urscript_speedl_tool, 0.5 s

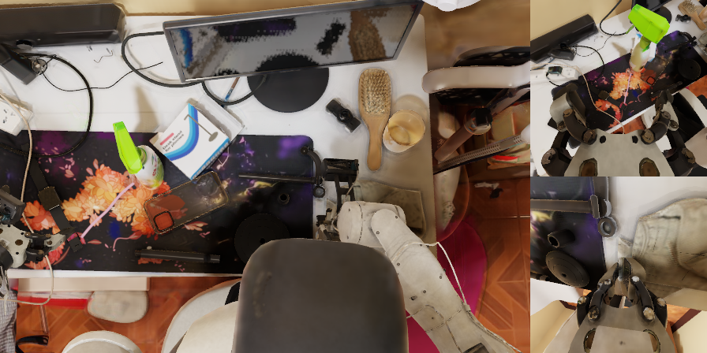R 134 1455 154, -20 97 15, 98 20 -1, 8. L -390 1237 150, 40 58 71, 88 -1 -48, 120. Camera 1473, 0 99 17, 100 0 0

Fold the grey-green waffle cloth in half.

speedl(in_tool([0.015, 0.006, -0.098, 0.41, -0.01, 0.05]), a=5) # right
rq_move(255) # right
speedl(in_tool([0.000, 0.000, 0.000, 0.00, 0.00, 0.00]), a=5) # left
rq_move(0) # left
